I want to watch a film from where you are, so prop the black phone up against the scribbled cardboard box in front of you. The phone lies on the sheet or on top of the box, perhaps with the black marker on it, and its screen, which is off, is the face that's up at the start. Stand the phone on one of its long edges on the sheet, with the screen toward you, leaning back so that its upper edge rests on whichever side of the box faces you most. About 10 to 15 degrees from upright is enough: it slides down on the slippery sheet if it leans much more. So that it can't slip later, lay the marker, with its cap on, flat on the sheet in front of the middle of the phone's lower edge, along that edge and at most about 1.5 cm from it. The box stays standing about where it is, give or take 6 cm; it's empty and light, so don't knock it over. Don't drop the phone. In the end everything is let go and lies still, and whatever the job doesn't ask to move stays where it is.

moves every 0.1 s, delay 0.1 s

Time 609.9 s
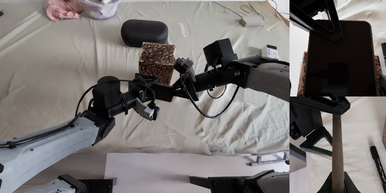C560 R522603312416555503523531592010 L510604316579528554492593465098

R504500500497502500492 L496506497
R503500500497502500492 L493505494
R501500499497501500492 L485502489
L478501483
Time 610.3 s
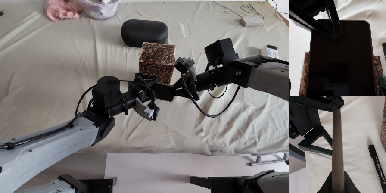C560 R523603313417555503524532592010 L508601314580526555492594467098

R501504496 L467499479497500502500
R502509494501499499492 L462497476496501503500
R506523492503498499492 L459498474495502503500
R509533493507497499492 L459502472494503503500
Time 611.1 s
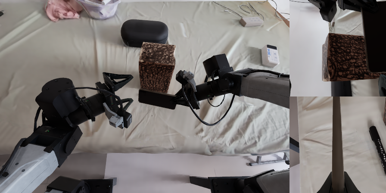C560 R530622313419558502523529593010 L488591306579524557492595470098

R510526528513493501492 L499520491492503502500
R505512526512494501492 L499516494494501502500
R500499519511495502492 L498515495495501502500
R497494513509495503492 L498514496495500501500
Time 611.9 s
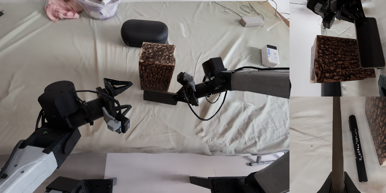C560 R533628320419559504520521596010 L488595304579529554490593465098

R497497503502498502492
R497497502502498502492
R498498501
hold
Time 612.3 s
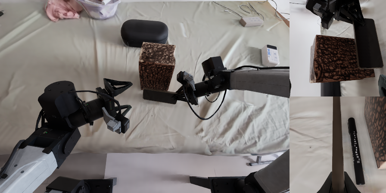C560 R532627321418557504518519597010 L488595304579529554490593465098

hold
hold
hold
R501500504
R501500508
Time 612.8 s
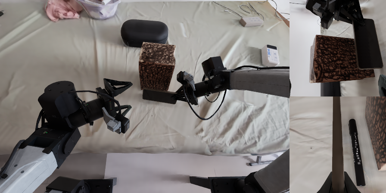C560 R532627322418557504517518597010 L488595304579529554490593465098

R503500517
R505501523
R506503524
R506505521
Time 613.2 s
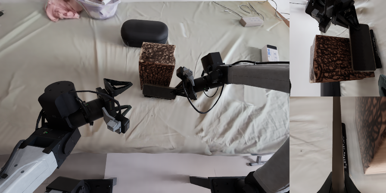C560 R533627330418556505517516597010 L488595304579529554490593465098

R505509512496499499492
R503511506496499499492
R503515500496499499492
R503518497497500499492
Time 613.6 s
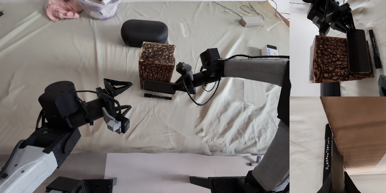C560 R533630334417556504516517597010 L488596304579529554490593465098

R503518497497501499492
R502517497
R503514496
R503514495
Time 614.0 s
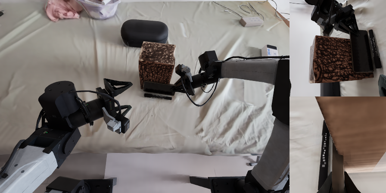C560 R533633335417556504516517597010 L488596304579529554490593465098

R503512494497501499492
R503511494497501499492
R503511493497501498492
R504511493496501498492
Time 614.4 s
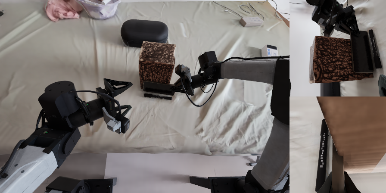C560 R533633335417555504516516597010 L488595304579529554490593465098

R504511493496501498492
R504511493496501498492
R504511493496501498492
R504511493496501497492
R503511493496501497492
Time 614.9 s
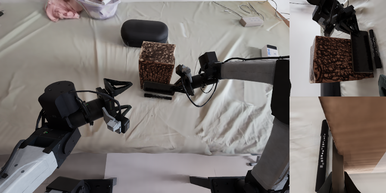C560 R533633335416554504515516597010 L488595304579529554490593465098

R503511493496501496492
R503510494496501496492
R503510495496501495492
R504510495496501495492
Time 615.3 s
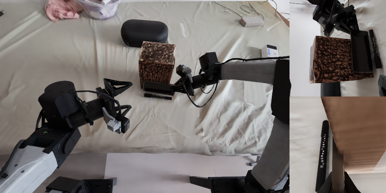C560 R533633335415553505515516598010 L488595304579529554490593465098

R504510495496501495492
R503509495496501496492
R503509495497501496492
R503508495497501496492
R503509495497501496492
R503509495497501496492
R503509495497501496492
R503509495497501496492
R503509495497501496492
R503509495497501496492
R503509495497501496492
R502505497497501496514
R500501499497501496507
R499499499497501497510
R494487507
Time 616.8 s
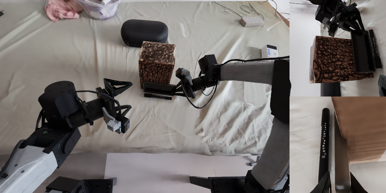C560 R535638332420561501519523595019 L488595304579529554490593465098

R492481511505499505500
R492480513507499506500
R492479514508499506500
R491479514508499507500
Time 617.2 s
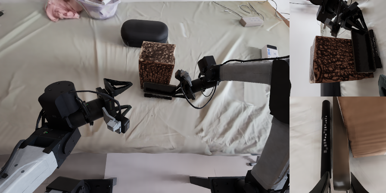C560 R536639332421561501520524595021 L488595304579529554490593465098

R494479513507499506500
R497480511507498506500
R506481508506500505505
R514483503505502504505
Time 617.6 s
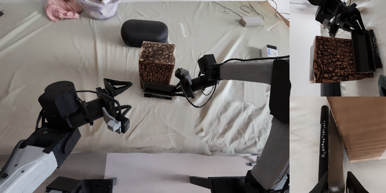C560 R535637333420560502519522596024 L488595304579529554490593465098

R522477496504507502507
R528470488503510500505
R526457482502512497510
R523451482502514494508
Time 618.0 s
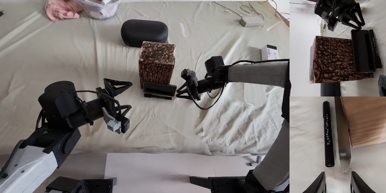C560 R542632329421560508527524593033 L488595304579529554490593465098

R518459483501512494507
R515471484499510494500
R512487491498507496500
R509497494497505497500
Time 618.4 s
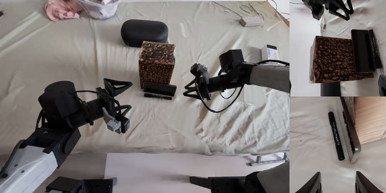C560 R546621324425564516536521591040 L488595304579529554490593465098

R507499497498503498500
R505497498
R505496500
R504496501
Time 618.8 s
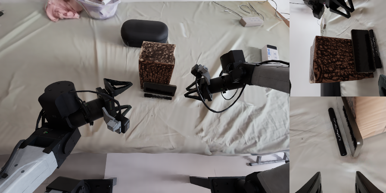C560 R547622323426565515538523589040 L488595304579529554490593465098

R504495501
R502495500
R501496500
hold
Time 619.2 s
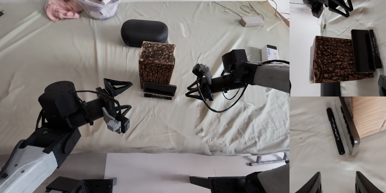C560 R547620324426565517539522589040 L488595304579529554490593465098

hold
hold
hold
hold
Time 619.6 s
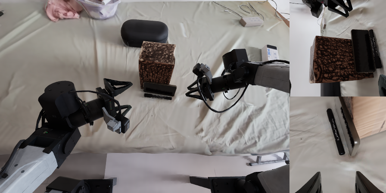C560 R547620324426565517539521589040 L488595304579529554490593465098

hold
hold
hold
hold
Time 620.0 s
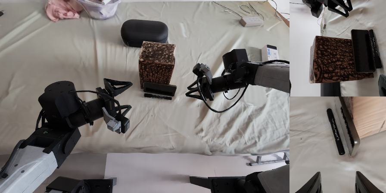C560 R547620324426565517539521589040 L488595304579529554490593465098

hold
hold
hold
hold
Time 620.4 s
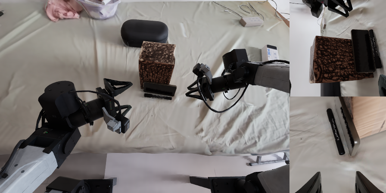C560 R547620324426565517539521589040 L488595304579529554490593465098

done
